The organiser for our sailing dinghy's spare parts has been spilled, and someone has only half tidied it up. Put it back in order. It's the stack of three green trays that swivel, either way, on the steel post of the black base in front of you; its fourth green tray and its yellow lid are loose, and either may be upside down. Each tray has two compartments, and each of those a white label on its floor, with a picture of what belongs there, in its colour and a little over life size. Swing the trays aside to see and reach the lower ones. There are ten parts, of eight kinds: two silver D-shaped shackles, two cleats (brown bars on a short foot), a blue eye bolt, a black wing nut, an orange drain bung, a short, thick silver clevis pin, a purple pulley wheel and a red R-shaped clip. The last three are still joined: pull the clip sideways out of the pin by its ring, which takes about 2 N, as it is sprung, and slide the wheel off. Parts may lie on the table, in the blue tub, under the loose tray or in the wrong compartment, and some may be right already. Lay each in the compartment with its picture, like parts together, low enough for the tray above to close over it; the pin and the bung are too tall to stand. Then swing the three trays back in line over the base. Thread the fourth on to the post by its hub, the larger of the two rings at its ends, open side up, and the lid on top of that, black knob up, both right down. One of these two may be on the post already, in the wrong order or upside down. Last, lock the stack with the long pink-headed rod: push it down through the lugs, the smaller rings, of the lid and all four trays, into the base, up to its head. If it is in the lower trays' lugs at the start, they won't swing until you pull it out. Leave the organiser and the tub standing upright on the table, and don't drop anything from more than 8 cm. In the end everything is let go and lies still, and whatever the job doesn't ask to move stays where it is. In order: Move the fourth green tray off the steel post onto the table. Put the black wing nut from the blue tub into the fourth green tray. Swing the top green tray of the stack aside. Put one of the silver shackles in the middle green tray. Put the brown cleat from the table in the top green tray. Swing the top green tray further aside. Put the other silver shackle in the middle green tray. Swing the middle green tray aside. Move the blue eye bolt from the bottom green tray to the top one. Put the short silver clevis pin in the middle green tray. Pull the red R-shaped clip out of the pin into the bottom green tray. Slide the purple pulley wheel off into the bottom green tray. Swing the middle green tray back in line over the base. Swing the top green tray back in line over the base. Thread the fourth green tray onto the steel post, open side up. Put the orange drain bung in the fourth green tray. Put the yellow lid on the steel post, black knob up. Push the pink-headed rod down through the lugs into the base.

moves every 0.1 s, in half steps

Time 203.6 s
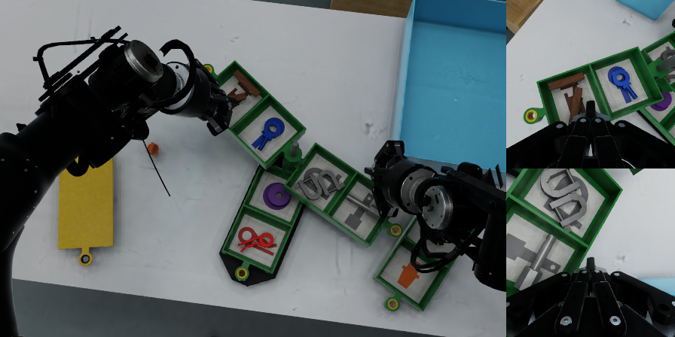C575 R553741315478589540505460592000e591637255 L493722339546587520460500592000e435637280

R494500456496488497500
R482500440493482495500
R486500455494488497500
R483498460495488495500
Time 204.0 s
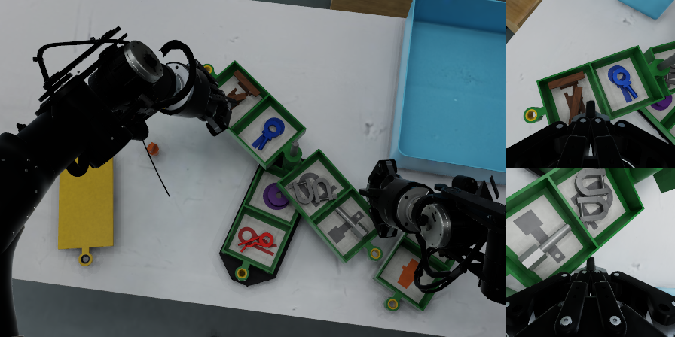C575 R550741305477591534495464593000e592634254 L493723339546587520460500592000e435638280

R473500447493484493500
R474500459494488497500
R471500463496486497500
R462502455495482495500e489500508
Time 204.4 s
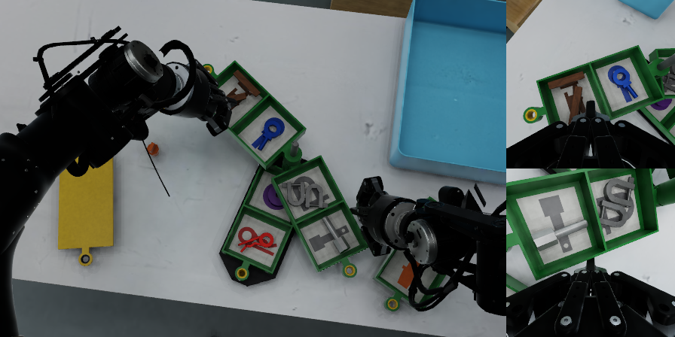C575 R545741296478593528484468593000e591633255 L493723339546587520460500592000e435638280

R465502464496488497500
R462500471494488497500
R449500462491482495500
R458498473496486497500
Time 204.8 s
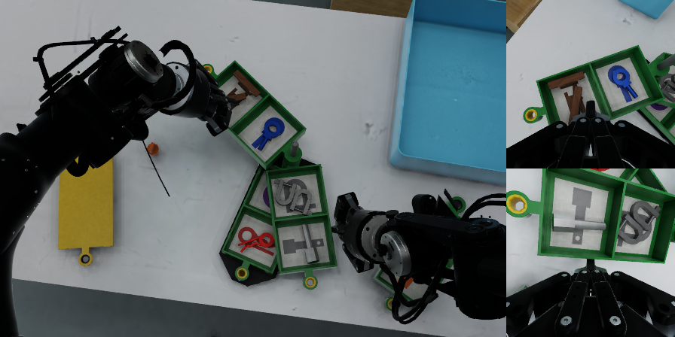C575 R536742289478595522474473593000e586632258 L493723339546587520460500592000e435638280

R459500481496486497500
R457500481495486495500
R451498482496486497500
R473498492498492498500
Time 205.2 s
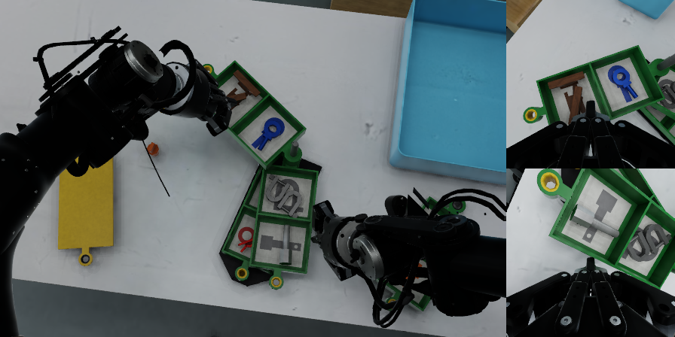C575 R528742285479596517465477591000e580632261 L493723339546587520460500592000e435638280

R479500497 Le506492499
R477500497498498498500 Le506492499
R473500495 L500496502
R480498499500496500500
